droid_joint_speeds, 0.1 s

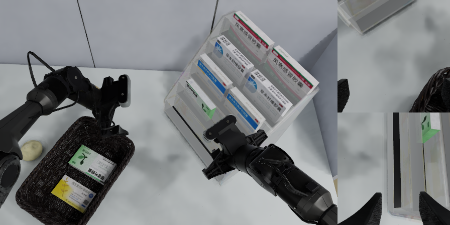R joints 34 71 -48 -17 40 6, 281 -166 211, 52 16 -84, 55 -81 18, 40. L joints -17 112 -85 -33 54 92, 400 89 154, 12 -50 -86, -99 -5 -11, 99. Camera -20 -7 897, 50 -3 -86, 1 -100 4

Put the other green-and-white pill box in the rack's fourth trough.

[0.01, 0.00, 0.00, 0.00, 0.01, 0.00, 0.59, 0.01, -0.21, 0.26, 0.46, 0.20, 0.28, 0.01]
